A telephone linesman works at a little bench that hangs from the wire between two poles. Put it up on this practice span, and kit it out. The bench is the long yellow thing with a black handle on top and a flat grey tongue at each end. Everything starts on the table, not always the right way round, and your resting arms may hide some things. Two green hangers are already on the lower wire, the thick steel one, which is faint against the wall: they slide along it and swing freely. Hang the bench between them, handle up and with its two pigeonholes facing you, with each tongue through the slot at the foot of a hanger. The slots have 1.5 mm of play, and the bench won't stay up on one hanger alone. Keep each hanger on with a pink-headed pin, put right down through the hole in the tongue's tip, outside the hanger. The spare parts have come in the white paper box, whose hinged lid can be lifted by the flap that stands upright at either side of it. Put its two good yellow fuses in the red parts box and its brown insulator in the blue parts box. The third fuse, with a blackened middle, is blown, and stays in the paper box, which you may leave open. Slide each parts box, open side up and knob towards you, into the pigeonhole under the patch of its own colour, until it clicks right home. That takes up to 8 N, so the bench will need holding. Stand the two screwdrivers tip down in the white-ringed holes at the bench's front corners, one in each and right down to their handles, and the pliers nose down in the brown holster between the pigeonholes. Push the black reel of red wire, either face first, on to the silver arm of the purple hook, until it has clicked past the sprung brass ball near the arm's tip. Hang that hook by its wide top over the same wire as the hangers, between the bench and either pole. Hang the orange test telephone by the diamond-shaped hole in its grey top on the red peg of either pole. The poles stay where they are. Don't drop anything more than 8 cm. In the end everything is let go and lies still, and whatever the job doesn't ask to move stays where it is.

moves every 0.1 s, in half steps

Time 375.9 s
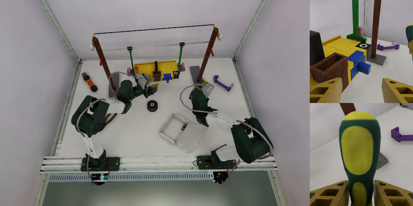C560 R558703388517535592591532472024 L497692393584503555555496416043

R414400520557460479490
R411394516557458481490
R406390514559454481490
R405388510559452481490
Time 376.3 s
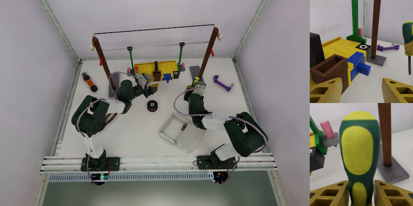C560 R548698390503519598597521493024 L497692394584502554554496416044

R427400506551462489490
R435396504549466491490
R438396501548470494490
R438400501546470494490
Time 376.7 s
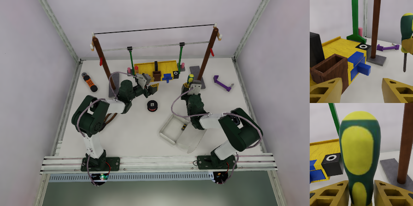C560 R541694392492508599599512506024 L497692394584502554554496416044

R442404500543472497490
R448412499538472496490
R450418496534474497490
R451426496532476496490
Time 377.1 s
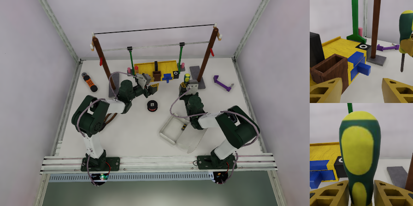C560 R537692392485504599599506515024 L497692394584502554554496416044

R454432497530476496490
R454434497530476496490
R454432497530476496490
R458428496529480499490
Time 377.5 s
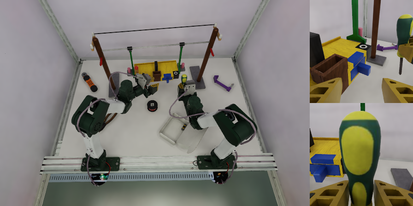C560 R534694392479504598598499521024 L497692394584502554554496416044

R464426497530482503490
R470422495529486507490
R470422497527486510490
R472422497527486510490
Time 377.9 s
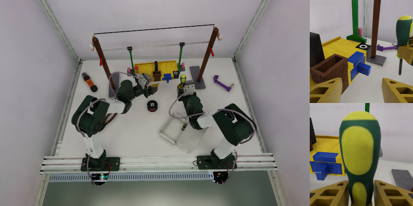C560 R534695392478504597597496522024 L497692394584502554554496416044

R472422497528486511490
R472422497528488511490
R474422496528488511490
R474424496528488511490
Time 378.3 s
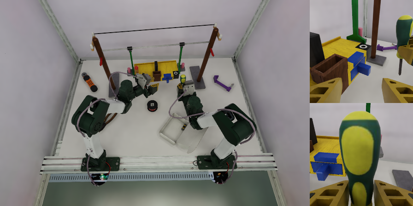C560 R534694392478504597597496523024 L497692394584502554554496416044

R474424496525488510490
R474424496525488510490
R474424496525488510490
R474424496525488510490
R474424496525488510490
R474424496525488510490
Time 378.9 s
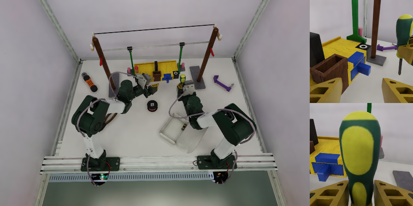C560 R533693392476503597597496524024 L497692394584502554554496416044

R476428496525490510490
R484436496521492511490
R493452496517496508490
R499464496512498507490
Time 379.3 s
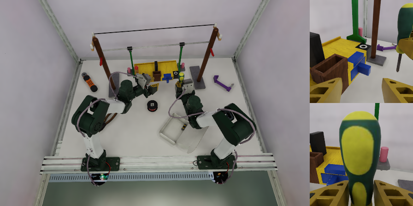C560 R530689392473497596596497527024 L497692394584502554554496416044

R499466496512498505490
R499468496510498506490
R500470498510498506490
R501470498510498506490
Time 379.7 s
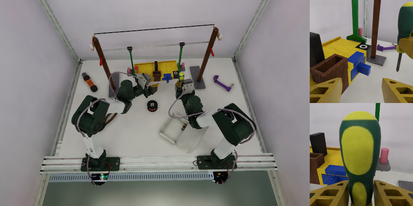C560 R530689392473497596596497527024 L497692394584502554554496416044

R501470498510500506490
R501470498510500506490
R501470498510500506490
R501470498510500506490
R501470498510500506490
R501470498510500506490
R501470498508500506490
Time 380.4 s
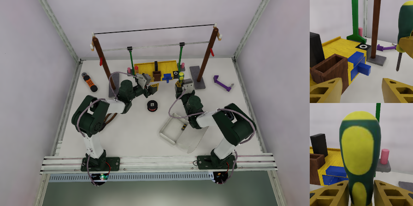C560 R530688392472496596596497527024 L497692394584502554554496416044

R501474498508500506490
R501478498505500505490
R501482498505500505490
R501484498
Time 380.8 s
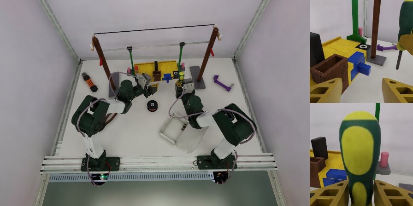C560 R530687392472494596596497527024 L497692394584502554554496416044

R501484498
R502486500
R502486500
R502488500
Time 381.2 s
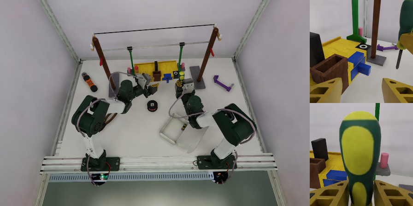C560 R530687392472493596596497527024 L497692394584502554554496416044

R502488500
R502490500
R505446521501502506490
R511402543499504511490
R507382558499502511490
R505404561493502506490
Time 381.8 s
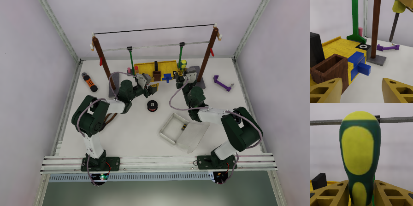C560 R530665397475481595597502526024 L497692394584502554554496416044

R494490564478500495490
R483556564468498489490
R483584562468498488490
R486592557470498487490
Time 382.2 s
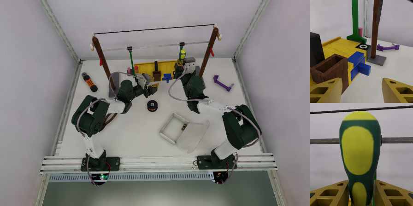C560 R528662405474485595596502526024 L497692394584502554554496416044

R492578548475498490490
R496556534480500495490
R495540528487500497490
R492538527489498499490
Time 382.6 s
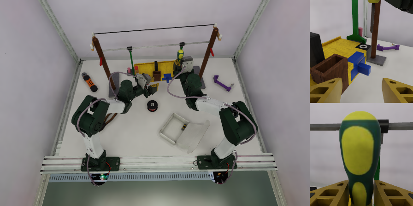C560 R527665409473489596596500527024 L497692394584502554554496416044

R491538529490498501490
R491536529492498500490
R496536524494500501490
R500536516497500503490
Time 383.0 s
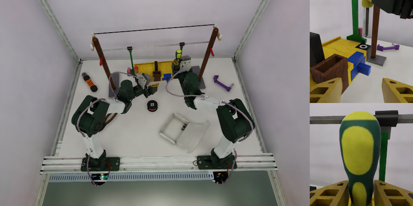C560 R525667411472490596596500528024 L497692394584502554554496416044

R503532514
R505528511
R504528509
R504530509
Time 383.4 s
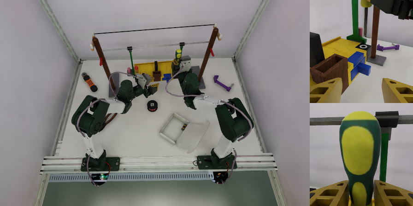C560 R525667411472488595596500528024 L497692394584502554554496416044

R505534511494500501490
R505536511492500502490
R505536511492500500490
R505536511492500500490
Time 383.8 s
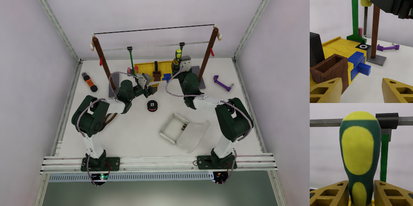C560 R525666411472487595596501528024 L497692394584502554554496416044

R505536511492500500490
R507536511492500500490
R507536511492502500490
R507536511492502500490
R507536511492502500490
R507536511492502500490
R507536511492502500490
R506534509492502500490
R505526505494500501490
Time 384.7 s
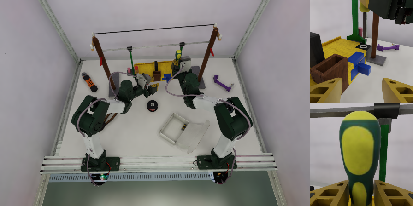C560 R525669413472489596596501528024 L497692394584502554554496416044

R502516501
R502512500
R502512500
R500514500
R500514500
R500512498
R500512498
R500512498
R500512498
R500512498
R500512498
R500512498
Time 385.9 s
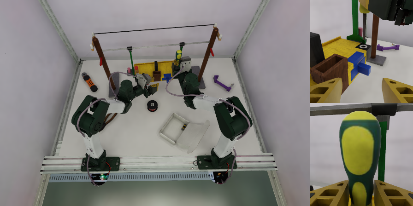C560 R526670413473490596596502528024 L497692394584502554554496416044

R500510498
R500508500
hold
hold
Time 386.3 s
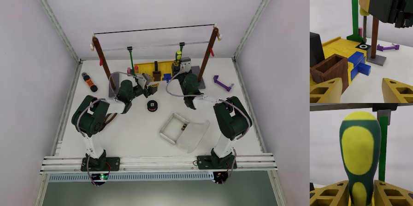C560 R526671413472490596596502528024 L497692394584502554554496416044

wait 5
R500506500
R500510500502502500490
R500514502
R500514502504502501490
